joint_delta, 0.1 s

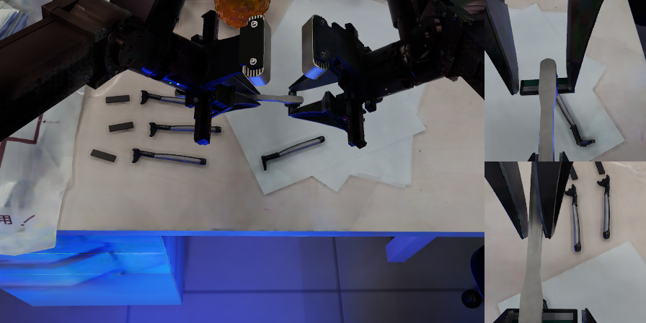R joints 10 103 83 -51 -48 -68, 360 -111 147, 5 76 -65, 100 -7 -1, 37. L joints -31 110 92 -34 38 53, 360 -45 157, 6 -77 -64, -99 6 -16, 10. Camera -1 -1 697, 44 -5 -89, -1 -100 5

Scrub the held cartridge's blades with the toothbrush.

R499499499505498500463 L499504506486502497490
